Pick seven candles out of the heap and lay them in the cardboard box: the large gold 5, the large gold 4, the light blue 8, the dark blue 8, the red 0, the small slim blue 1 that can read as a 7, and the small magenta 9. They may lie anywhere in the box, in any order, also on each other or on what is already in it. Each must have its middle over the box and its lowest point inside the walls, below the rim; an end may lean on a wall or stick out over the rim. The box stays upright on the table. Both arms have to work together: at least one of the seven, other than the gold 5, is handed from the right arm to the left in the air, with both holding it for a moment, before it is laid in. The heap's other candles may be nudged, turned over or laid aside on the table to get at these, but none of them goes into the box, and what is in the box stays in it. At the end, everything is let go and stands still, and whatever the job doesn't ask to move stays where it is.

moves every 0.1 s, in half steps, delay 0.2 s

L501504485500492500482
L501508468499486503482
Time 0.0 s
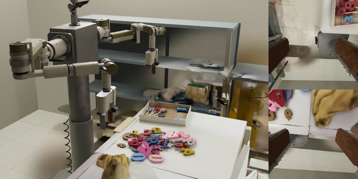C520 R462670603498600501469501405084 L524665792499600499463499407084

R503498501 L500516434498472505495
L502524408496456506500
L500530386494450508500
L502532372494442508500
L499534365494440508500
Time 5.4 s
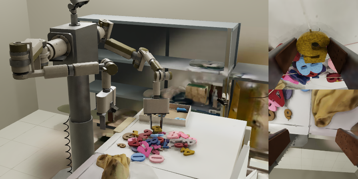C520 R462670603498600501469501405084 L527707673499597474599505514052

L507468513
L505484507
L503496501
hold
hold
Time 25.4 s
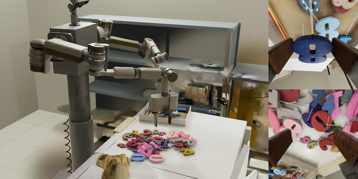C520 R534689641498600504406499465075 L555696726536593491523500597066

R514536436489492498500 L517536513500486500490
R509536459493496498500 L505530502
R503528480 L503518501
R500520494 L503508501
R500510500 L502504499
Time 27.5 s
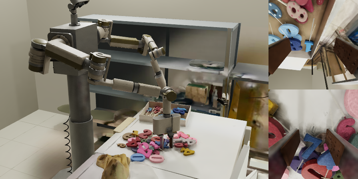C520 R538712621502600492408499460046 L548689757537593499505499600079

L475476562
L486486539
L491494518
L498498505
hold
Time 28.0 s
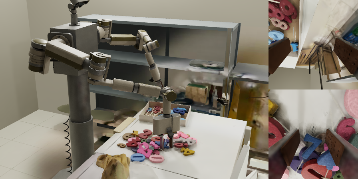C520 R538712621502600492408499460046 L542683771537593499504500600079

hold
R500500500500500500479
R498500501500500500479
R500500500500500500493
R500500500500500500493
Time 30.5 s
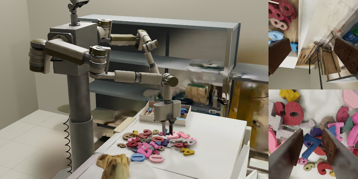C520 R541697634505599491411500454033 L542683771537593499504499600079

R524492623498426482490
R524494623497420480490
R524496623497418480490
R524496623497418480490
R522496624500420481490
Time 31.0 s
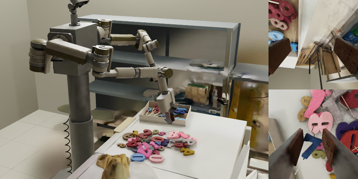C520 R549694669527596502470510405033 L542683771537593499504499600079

R522496622500420481490
R522500617497422480490
R521504614498426482490
R517522590500446487490
R514538565499464492490
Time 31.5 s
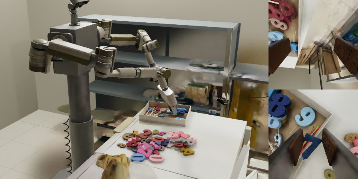C520 R556693699535591524542507410033 L542683771537593499504499600079

R508550540499478496490
R504558522502494499490
R502550512
R500538506
R500520506
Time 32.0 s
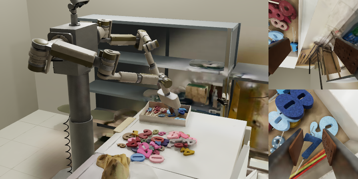C520 R559704711533589532563504423033 L542683771537593499504499600079

R499510503
hold
hold
hold
hold
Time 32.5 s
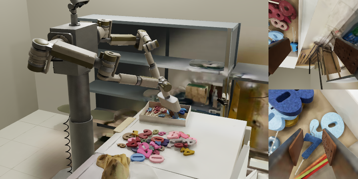C520 R559708712533589532563504423033 L542683771537593499504499600079

R502500499499500498531
R500500500499500498531
R500500500500500500513
hold
hold
hold
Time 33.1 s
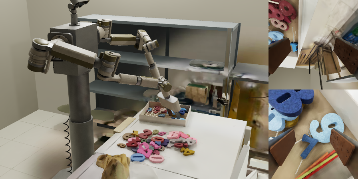C520 R559708712534588532563504423063 L542683771537593499504499600079

R497490499
R497480499
R499464485500502500500
R497452473498506501500
R502456440498516501500
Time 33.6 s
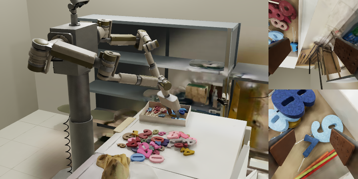C520 R558704712534588533563505423063 L542683771537593499504499600079

R504464416498524501500
R506480390498534501500
R505490375499540503500
R507496368497540503500
R509494368496540501500
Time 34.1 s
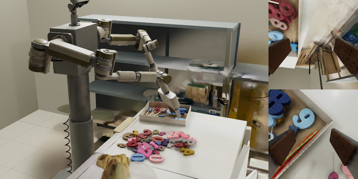C520 R559697692539589523544505410063 L542683771537593499504499600079

R505494371499540503500
R505496369499540503500
R505496369496540501500
R504494372497540503500
R504494372499540503500
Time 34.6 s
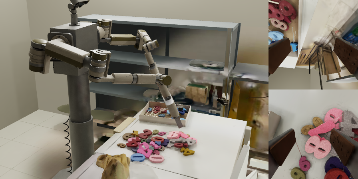C520 R560696653542591503502503400063 L542683771537593499504499600079

R505496371498542501500
R506504384499536503500
R507512400499530503500
R509524429498522501500
R510532456498514501500
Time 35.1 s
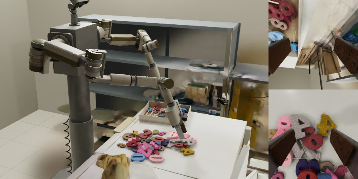C520 R561696621538592488467501406063 L542683771537593499504499600079

R508528480501506502500
R507520495
R502512499
hold
hold
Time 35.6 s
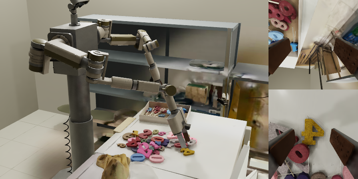C520 R563702614536592485461500408063 L542683771537593499504499600079

hold
R504508499499502498511
R508518497499502498511
R509532497
R513542495497502499500
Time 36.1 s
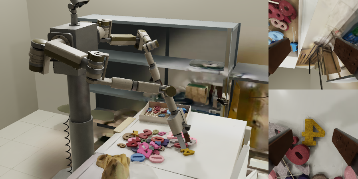C520 R563704614537592484460500408073 L542683771537593499504499600079

R511536496
R508526499
R506516500
R503510501
R500504500
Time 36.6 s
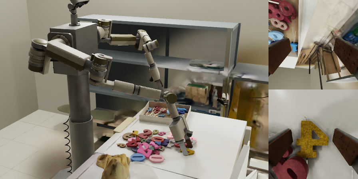C520 R566712613537591483459499409074 L542683771537593499504499600079

hold
hold
hold
R503500501500500500476
R500500500500500500476
R500500500500500500492
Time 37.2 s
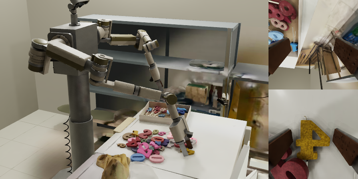C520 R566713613537591483459499409066 L542683771537593499504499600079

R501500502500500500493
R500500500500500500492
hold
hold
R500496494500508500490
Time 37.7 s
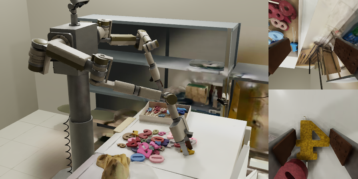C520 R566713613537591483459499409058 L542683771537593499504499600079

R500494487500514500490
R500476489500514500490
R500460494500514500490
R501446502500510500490
R501440510500506500490
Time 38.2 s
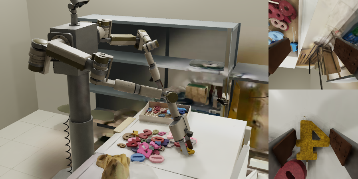C520 R566708611535591479449500414058 L542683771537593499504499600079

R502454506
R502470506
R501486502
R500496500
hold
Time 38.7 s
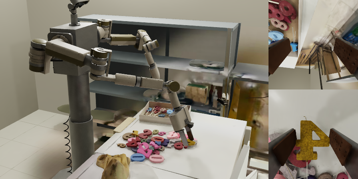C520 R566698613534591478447500415058 L542683771537593499504499600079

hold
hold
R499496515
R495492529
R493488558499494498490
R490486586499490498490
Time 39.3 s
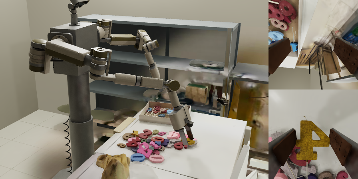C520 R566698615534591478446500416058 L542683771537593499504499600079

R486488611501484497490
R485490626501476497490
R483496631501472497490
R481498632501470496490
R481500632501470496490
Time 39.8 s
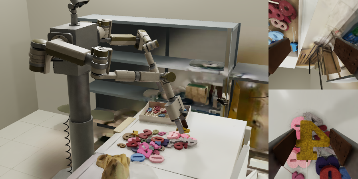C520 R562694645539591485462501407058 L542683771537593499504499600079

R480500630501470496490
R481500632501468496490
R481500632502468495490
R479500633503470497490
R479500633501470497490
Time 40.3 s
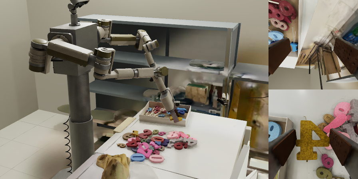C520 R557694681546589499490503401058 L542683771537593499504499600079

R484506622501472496490
R485516609501476496490
R491530577499482498490
R497538552500488500490
R500538525
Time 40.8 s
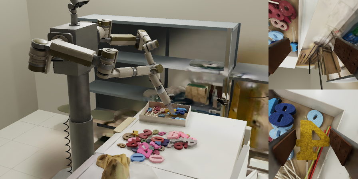C520 R553696709548587510513504401058 L542683771537593499504499600079

R503534508
R503522503
R501510502
hold
hold
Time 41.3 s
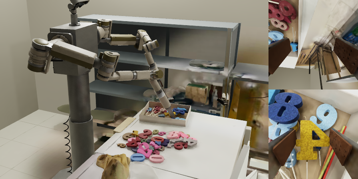C520 R554704713547587512517504401058 L542683771537593499504499600079

hold
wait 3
R500500500500500500514
R500500500500500500513
hold
hold
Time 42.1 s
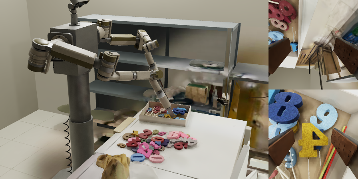C520 R554705713547587512517504402069 L542683771537593499504499600079

hold
hold
R500490500
R497480499
R491468486499502503500
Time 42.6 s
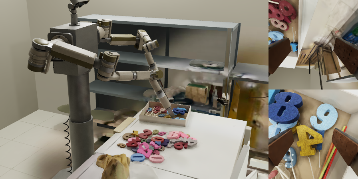C520 R554704714548587512517504402071 L542683771537593499504499600079

R486460473498504507500
R481464445499506515500
R475470422497508522500
R471480400495510527500
R467490387494510532500
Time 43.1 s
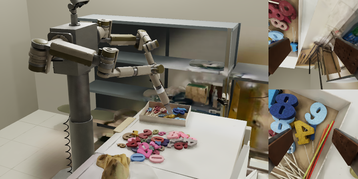C520 R549696703537592508512504401071 L542683771537593499504499600079

R463496384495512534500
R466498385495512534500
R472508404497510527500
R478520421497510522500
R484532448497506516500
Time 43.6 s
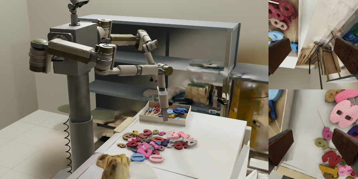C520 R539695673508600501502501400071 L542683771537593499504499600079

R491540475498504507500
R495532493
R497522499
R498512501
hold
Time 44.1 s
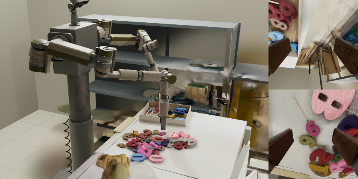C520 R536702666500600499499499400071 L542683771537593499504499600079

hold
hold
R500508500500498500481
R500518500500498500481
R498532501499500498494
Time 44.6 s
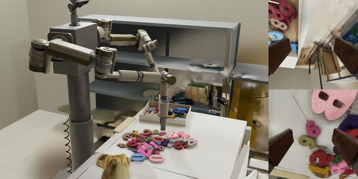C520 R536704666500600500499500400064 L542683771537593499504499600079

R498542501
R497538499
R498528501
R498516501
R500510500
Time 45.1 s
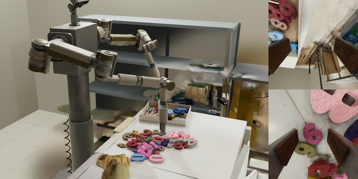C520 R536712665501600499500499400052 L542683771537593499504499600079

R500504500
hold
hold
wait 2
R500500500498500501476
R502500499498500501476
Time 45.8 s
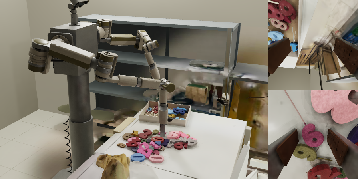C520 R536714666501600499500499400052 L542683771537593499504499600079

R501500502500500500493
R500500500500500500493
R500500500500500500493
hold
hold
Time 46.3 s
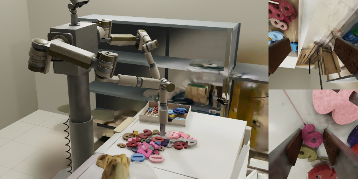C520 R536714666501600499500499400036 L542683771537593499504499600079

R501490502
R501482502
R502466506
R503454508
R504450511
R505450515
R504464511
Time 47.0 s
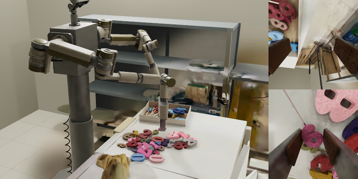C520 R536705668501600499500499400036 L542683771537593499504499600079

R503478508
R501490504
hold
hold
hold
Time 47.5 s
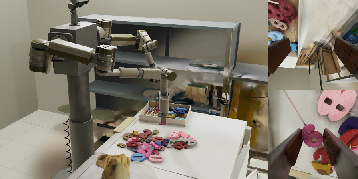C520 R537699669501600499500499400036 L542683771537593499504499600079

R498500513502504499490
R497498529503506497490
R493496560506514494490
R489496584508522493490
R487496606512524492490
R486496622513528489490
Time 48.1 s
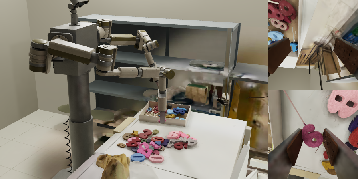C520 R536698681505600503487503401036 L542683771537593499504499600079

R484496624513528489490
R485494626513528489490
R487504613511526490490
R487512602510522492490
R490524574507514495490
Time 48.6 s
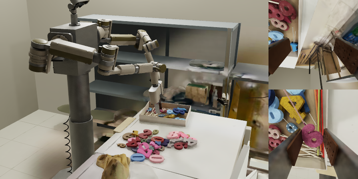C520 R533697711517598511463516409036 L542683771537593499504499600079

R496534548505508496490
R500536523
R499532509
R499520503
R500510500
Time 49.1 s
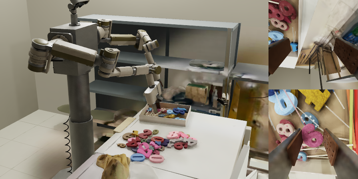C520 R532705725522597514454523414036 L542683771537593499504499600079

hold
hold
hold
hold
R499500503500500500532
R500500500500500500532
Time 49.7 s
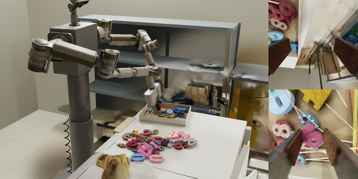C520 R532707725522597514454523414036 L542683771537593499504499600079

R500500500500500500513
hold
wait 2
R500490500
R499480498
R497466486498494501500
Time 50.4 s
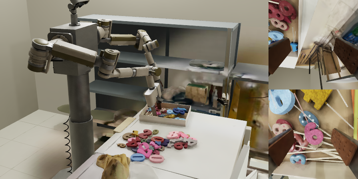C520 R532706726522596514455523414067 L542683771537593499504499600079

R498454475498490501500
R499458448494478500500
R497466420490464501500
R499480394488456502500
R499492375484448502500
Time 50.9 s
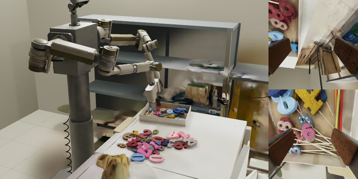C520 R531697718519597513468519407067 L542683771537593499504499600079

R497498372484448503500
R496498374484448503500
R495498372484446503500
R496496374486446503500
R498496374486448503500
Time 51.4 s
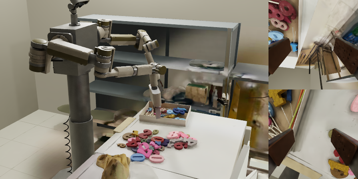C520 R529695685511599507519504402067 L542683771537593499504499600079

R497498372484448503500
R496502381484450503500
R498506391486454503500
R499516418490468501500
R499524443494480500500
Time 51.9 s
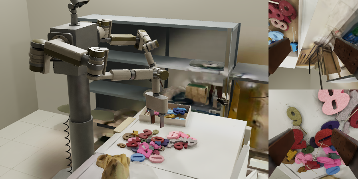C520 R528695653507600497566494425067 L542683771537593499504499600079

R499524473498488501500
R499520492
R499510498
hold
hold
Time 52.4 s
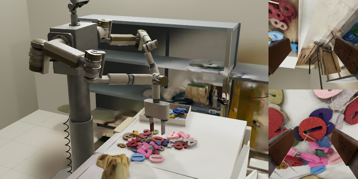C520 R527700642506600494576491436067 L542683771537593499504499600079

hold
R502510499500498500517
R501520497499498498517
R500534500
R502544499499496498500
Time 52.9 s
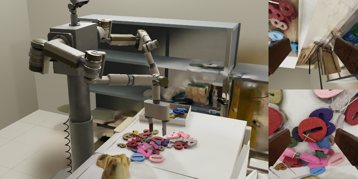C520 R528701642507600494577491437082 L542683771537593499504499600079

R501540497
R499530498
R500518500
R499510503
hold
